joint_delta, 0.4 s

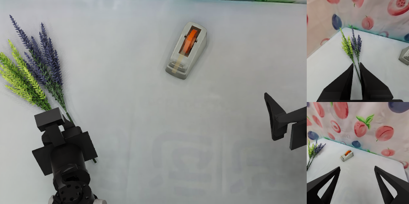R joints 35 -15 -9 139 -12 -38 14, 406 -236 235, 88 27 -40, 30 -96 1, 89. L joints -33 0 -12 -128 9 33 -30, 405 187 126, 83 23 -51, 28 -96 1, 17. Camera 156 20 1001, 30 -2 -95, -6 -100 0

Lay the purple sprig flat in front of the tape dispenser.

R503496497504492501510500 L511530473507550491438501
